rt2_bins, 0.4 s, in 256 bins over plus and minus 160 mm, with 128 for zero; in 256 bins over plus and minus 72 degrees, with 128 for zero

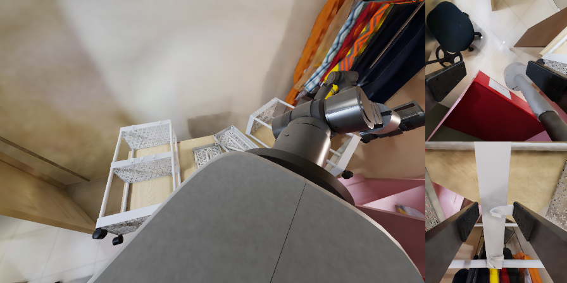R -19 -934 200, 0 -1 -100, 99 -17 0, 51. L 489 419 280, 5 -1 -100, 1 -100 1, 94. Base. Head -53 52. Camera 36 -49 843, 39 -51 -77, -80 -60 0

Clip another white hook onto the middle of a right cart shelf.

0 130 128 128 128 128 128 148 128 128 128 128 128 128 1 128 128 128 128 128
